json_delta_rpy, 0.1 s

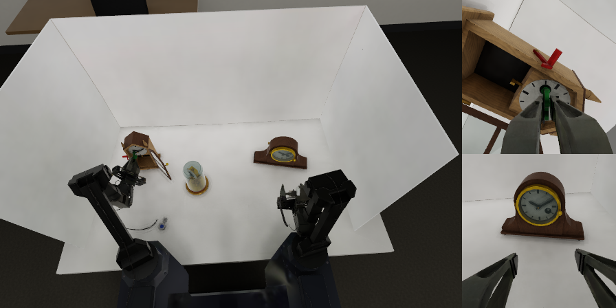R 251 -284 149, 94 -2 -33, -2 -100 0, 66. L 436 401 134, 100 0 -3, 3 53 85, 5. Camera -163 -31 1092, 53 -1 -85, -6 -100 -2

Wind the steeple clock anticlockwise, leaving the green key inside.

{"left": {"rotation": {"roll": 0.0, "pitch": 0.2, "yaw": 0.3}, "grip": 0.00}}
